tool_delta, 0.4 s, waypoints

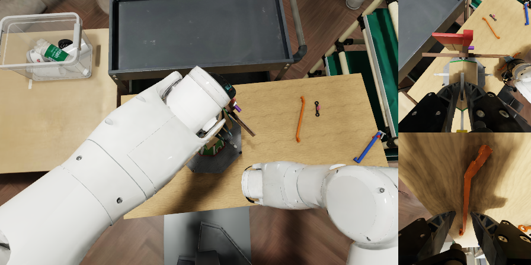R 306 848 19, 52 86 1, 3 -3 100, 28. L 30 578 173, 18 97 18, 69 0 -73, 6. Camera 861, 0 97 24, 100 0 0

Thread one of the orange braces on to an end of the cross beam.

R499504500499499500472 L500500500500500500494
